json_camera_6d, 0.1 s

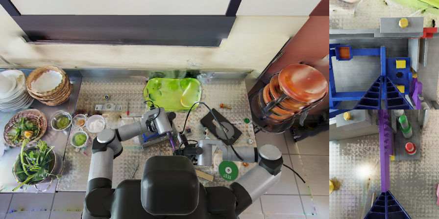R 69 262 1121, -44 16 88, 88 -13 46, 0. L -43 116 1178, -11 19 98, 94 -30 17, 7. Camera 1171, 2 -41 -91
{"right": {"position": [0.069, 0.262, 1.121], "rotation": [-0.194, -0.977, 0.083, 0.875, -0.135, 0.465], "gripper": 0.000}, "left": {"position": [-0.043, 0.116, 1.178], "rotation": [-0.326, -0.935, 0.142, 0.939, -0.302, 0.165], "gripper": 0.007}}

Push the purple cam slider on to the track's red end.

{"right": {"position": [0.069, 0.262, 1.121], "rotation": [-0.195, -0.977, 0.082, 0.874, -0.135, 0.466], "gripper": 0.000}, "left": {"position": [-0.041, 0.120, 1.177], "rotation": [-0.321, -0.934, 0.156, 0.941, -0.296, 0.165], "gripper": 0.000}}
